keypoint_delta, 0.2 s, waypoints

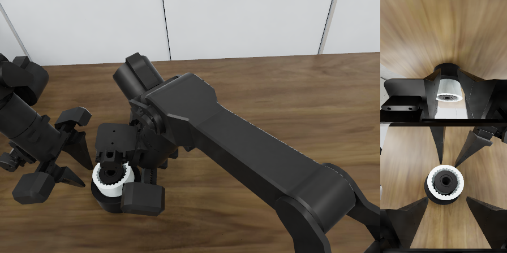R -134 469 288, -50 86 12, 0 -14 99, 79. L -233 486 296, 39 91 -10, 18 3 98, 34. Camera 534, -5 77 63, 100 7 0

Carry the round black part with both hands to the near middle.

R507498501520512500502500506 L495503484500496526508503516
